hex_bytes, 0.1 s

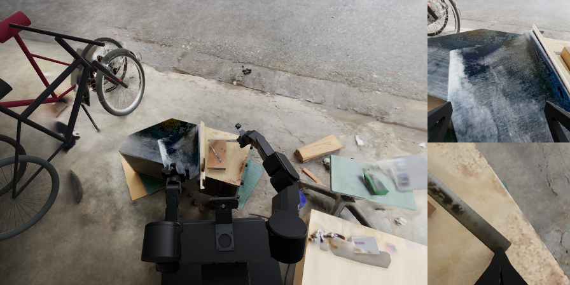R 160 1210 755, -30 87 39, 78 -1 62, 0. L -211 1146 547, -2 34 94, 100 0 2, 99. Camera 1225, 0 85 52, 100 1 0

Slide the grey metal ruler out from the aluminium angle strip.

82D7F87B67FD7EB7FDFFF80080080080080080002C
